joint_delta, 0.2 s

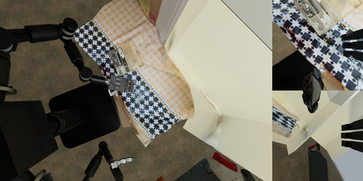R joints 95 -73 -123 -49 86 -126 -10, 344 -468 196, 92 0 -39, -1 100 -3, 114, tips -112 -40 144, -161 -174 131, -136 -196 131, -109 -214 123. L joints -133 -61 -9 93 14 -56 114, 414 86 43, -32 26 -91, 95 15 -28, 114, tips -112 42 144, -160 172 123, -136 196 124, -106 212 122. Camera 519 -35 1200, 2 4 -100, 93 -37 0

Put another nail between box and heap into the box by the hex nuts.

Ri501501500m501501500r500500500 L524466489503532429487500t500500500i500500500m500500500r500500500
